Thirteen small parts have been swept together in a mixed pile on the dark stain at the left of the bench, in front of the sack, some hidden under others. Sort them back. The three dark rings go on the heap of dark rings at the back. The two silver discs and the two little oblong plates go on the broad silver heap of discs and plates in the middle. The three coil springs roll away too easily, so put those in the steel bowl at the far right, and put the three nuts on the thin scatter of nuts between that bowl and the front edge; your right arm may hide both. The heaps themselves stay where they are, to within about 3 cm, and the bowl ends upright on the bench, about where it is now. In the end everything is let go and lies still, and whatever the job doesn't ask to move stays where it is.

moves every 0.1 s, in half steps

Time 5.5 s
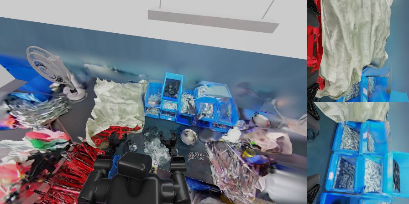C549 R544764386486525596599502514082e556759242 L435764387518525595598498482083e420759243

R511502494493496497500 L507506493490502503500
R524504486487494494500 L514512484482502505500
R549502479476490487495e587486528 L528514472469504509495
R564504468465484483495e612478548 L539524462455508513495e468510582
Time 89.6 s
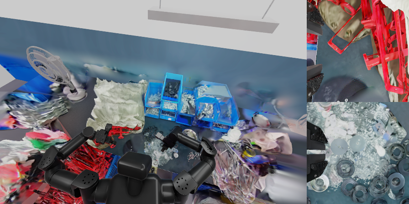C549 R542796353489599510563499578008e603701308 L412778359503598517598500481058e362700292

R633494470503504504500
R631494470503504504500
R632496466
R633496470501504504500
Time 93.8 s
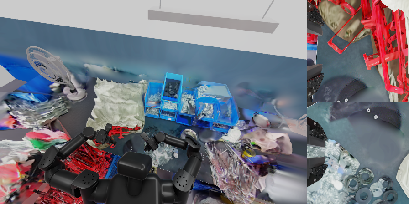C549 R495794354482596521575500566020e580714323 L412778359503598517598500481058e362700292

R365502518
R367502520502504502500
R375506518
R382508520502504500500
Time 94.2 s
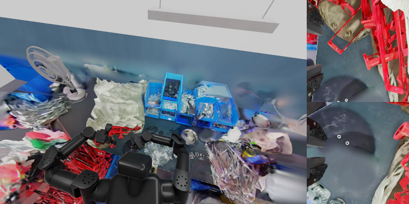C549 R467795357481596521576501565020e557719330 L412778359503598517598500481058e362700292

R424522517
R462534514
R491526509
R496508501
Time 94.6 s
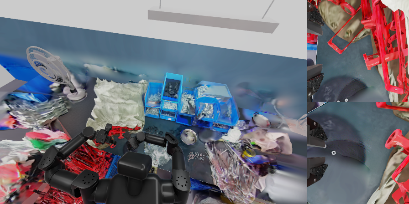C549 R459799359481596522577500564020e546720330 L412778359503598517598500481058e362700292

hold
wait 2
R495516509
R488534518
R490542518
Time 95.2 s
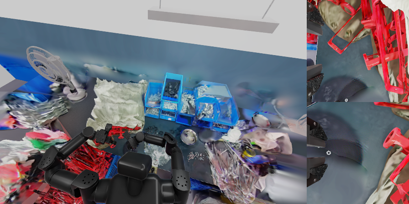C549 R457803361481596523577500564020e544720330 L412778359503598517598500481058e362700292

R494542513
R497530509
R501520504
R500508502500502500495
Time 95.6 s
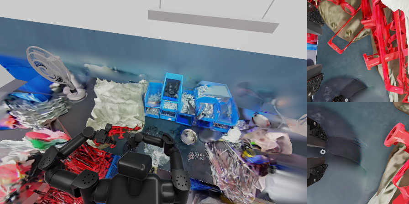C549 R457808363481596522577500564020e541721330 L412778359503598517598500481058e362700292

R500504500500502500495
R502500500500500500487
R500500500500500500489
R500500500500500500493
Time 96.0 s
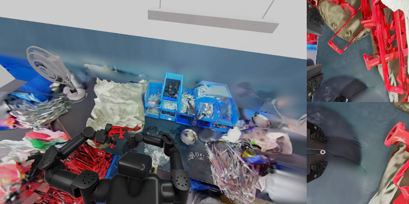C549 R457808363481596522577500563009e541721330 L412778359503598517598500481058e362700292

R502500500
R502482500
R502464500
R499448504
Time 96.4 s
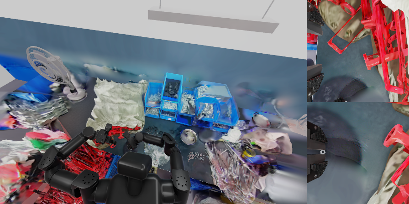C549 R457804362482596522578500563009e542720330 L412778359503598517598500481058e362700292

R499444504
R499464504
R501486504
hold
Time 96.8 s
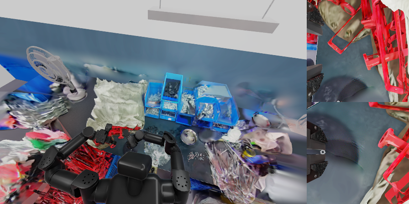C549 R457799363481596522577501563009e543718331 L412778359503598517598500481058e362700292

hold
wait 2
R518498499
R534498497
R570498492500498498500
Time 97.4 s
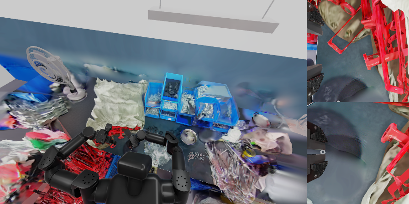C549 R462798362482596523577500563009e549718331 L412778359503598517598500481058e362700292

R594498482
R621498482
R630496475498496500500
R634496474
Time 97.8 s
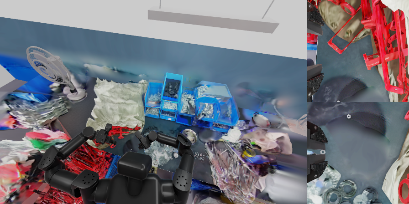C549 R488798359482596522577500564009e572717325 L412778359503598517598500481058e362700292

R632494476498496498500
R634494476e604490438
R634494478498498500500e599488429
R636496476498498500500
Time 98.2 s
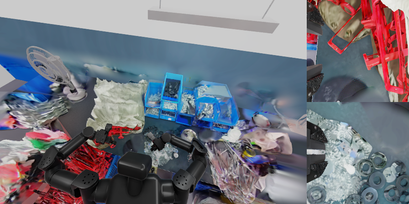C549 R517797355483597520575500566009e593714313 L412778359503598517598500481058e362700292

R636494478498498498500
R634494476
R634494478498498498500
R636494476
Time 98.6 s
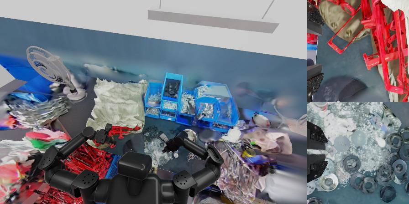C549 R545796351484597518574500567009e609705296 L412778359503598517598500481058e362700292

R636494478498498498500
R638496476
R634496476498498500500
R635498472498496498500
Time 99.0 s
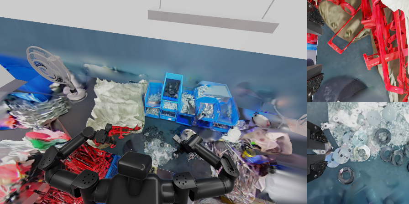C549 R574794348485597518573499568009e618694278 L412778359503598517598500481058e362700292

R633500472
R635500472496500499500
R640500473
R622512480498500498500
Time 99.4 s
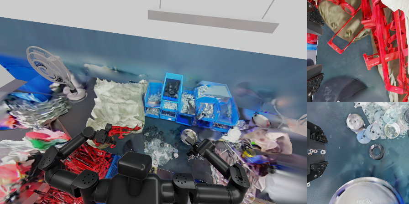C549 R602793344485597517572499570009e620686266 L412778359503598517598500481058e362700292

R604526480
R562546483
R537560488
R509558493
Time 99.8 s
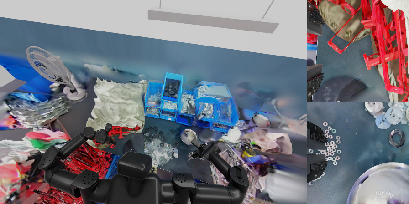C549 R613802342485598516572499570009e620687265 L412778359503598517598500481058e362700292

R505548493
R503526495498500498512
R500510498498498500512
R500502500498498500510
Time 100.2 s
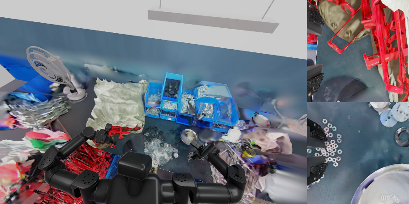C549 R614806341486598515572500570017e620689267 L412778359503598517598500481058e362700292

hold
hold
hold
hold
R498476500
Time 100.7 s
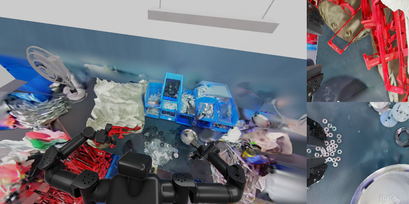C549 R613806341485598514571500570020e620689267 L412778359503598517598500481058e362700292

R498450500
R461432508
R421430510502498500500
R379456514502494502500
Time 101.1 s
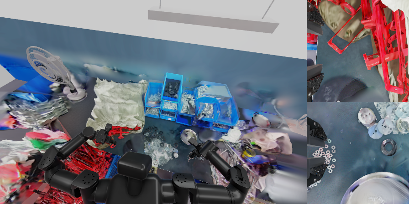C549 R603795341486598514572500570020e620687266 L412778359503598517598500481058e362700292

R367482516
R354496513502494502500
R359496515502494500500
R360496513
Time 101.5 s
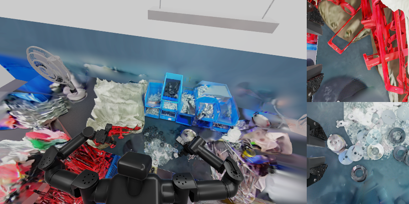C549 R575794343485598514570500571020e618693277 L412778359503598517598500481058e362700292

R361494515
R365494516502496502500
R365496518e452570586
R367498516502496500500e440572588
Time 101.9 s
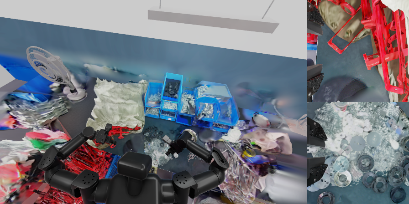C549 R546793346485598515569500572020e610704295 L412778359503598517598500481058e362700292

R362502512
R366502512
R367502514500498500500
R367502514
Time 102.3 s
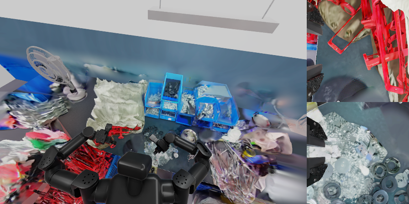C549 R517793348484598515568500574020e593715312 L412778359503598517598500481058e362700292

R367502514500496500500
R369502513
R367500514
R366500512
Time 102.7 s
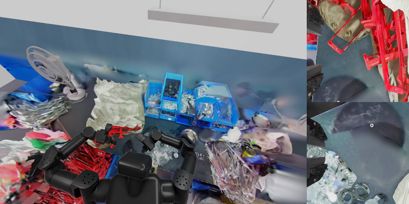C549 R489793350483598514566500575020e571719325 L412778359503598517598500481058e362700292

R369502513500498498500
R374506513
R379508514502498500500
R421524512
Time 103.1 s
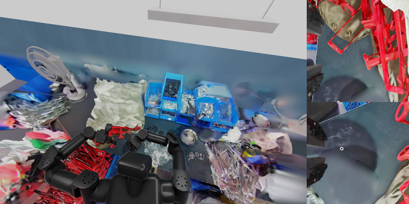C549 R463794352483597514565500576020e548719331 L412778359503598517598500481058e362700292

R459536508
R491528505
R497510496
hold
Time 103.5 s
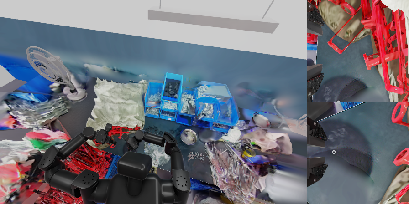C549 R460798353483598515565500576020e543720330 L412778359503598517598500481058e362700292

hold
R493520505
R488538512
R487546510
R491544507
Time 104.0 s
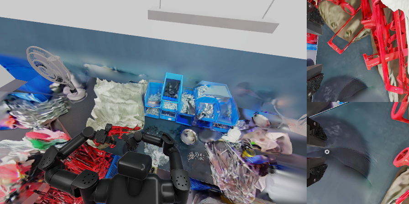C549 R458805355483597515565500576020e539721330 L412778359503598517598500481058e362700292

R494532503
R498522502
R500510500498500498495
R500504498498500498495
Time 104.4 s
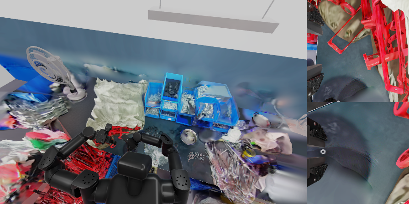C549 R457809356484598514565500576018e537722329 L412778359503598517598500481058e362700292

R500500498500500500487
R502498500500500500489
R502500502500500500493
hold
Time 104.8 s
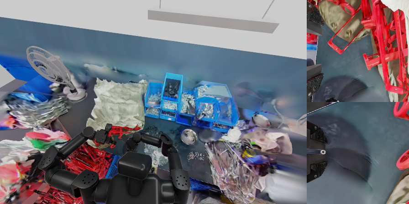C549 R457809355483598514565500576009e537721329 L412778359503598517598500481058e362700292

R502482502e505484509
R502464502e508478513
R501450506
R499446504
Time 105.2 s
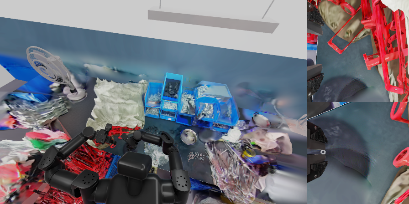C549 R457802355484598513565500576009e538718331 L412778359503598517598500481058e362700292

R499464504
R499486504
hold
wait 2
R516498498
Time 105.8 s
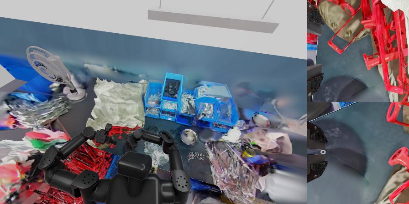C549 R458799355484598514565500576009e540717332 L412778359503598517598500481058e362700292

R532498497
R566498494
R589496487
R615496487
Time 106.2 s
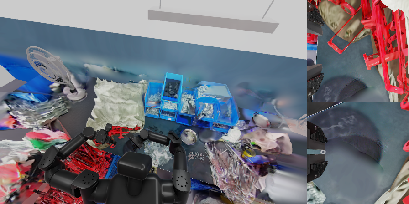C549 R473798355484598514565500576009e555718330 L412778359503598517598500481058e362700292

R625494483
R631494483500496500500
R629494483
R629492483
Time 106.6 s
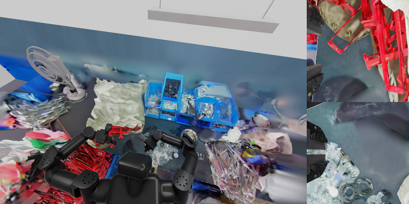C549 R501797352484598514564499577009e579716322 L412778359503598517598500481058e362700292

R631494483
R629494485
R629494485
R631492485500498500500
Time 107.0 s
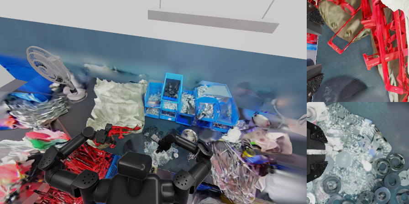C549 R529796350484598514564499577009e599710308 L412778359503598517598500481058e362700292

R631492483
R629492483
R629494483498498500500
R629494483
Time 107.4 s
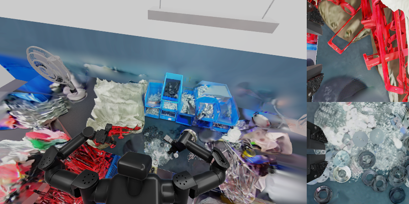C549 R557795348484598514563499578009e613700290 L412778359503598517598500481058e362700292

R631494481
R629496483
R631496483
R633498482498500500500
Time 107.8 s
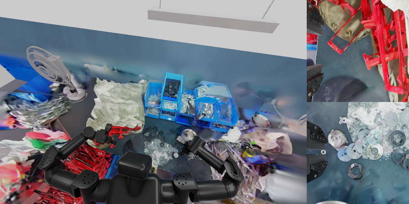C549 R584793345484598514562499578009e619691273 L412778359503598517598500481058e362700292

R635500482
R615516485
R595528488
R555546488
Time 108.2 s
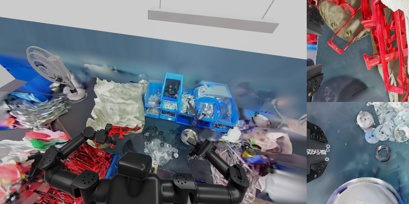C549 R605797344484598513562500578009e620688266 L412778359503598517598500481058e362700292

R533556491
R509554495
R503544495
R500524498500498500512
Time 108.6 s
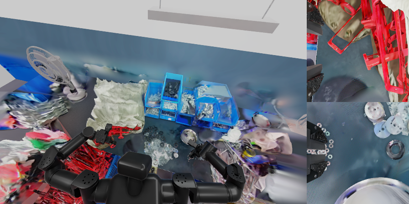C549 R608806343484598513562500578010e620690269 L412778359503598517598500481058e362700292

R497510496500498500512
R500502498500498500509
hold
hold
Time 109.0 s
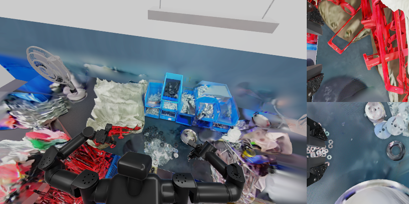C549 R608806343484598513562500579019e620690268 L412778359503598517598500481058e362700292

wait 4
R500480500
R500460500
R499432508
R497416509
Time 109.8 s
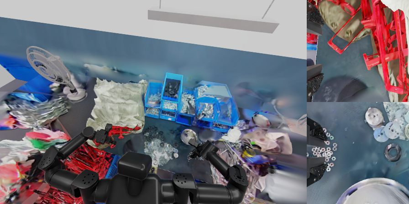C549 R608797341484598512562501579019e620687265 L412778359503598517598500481058e362700292

R498426510
R497446509
R495472505
R499488506
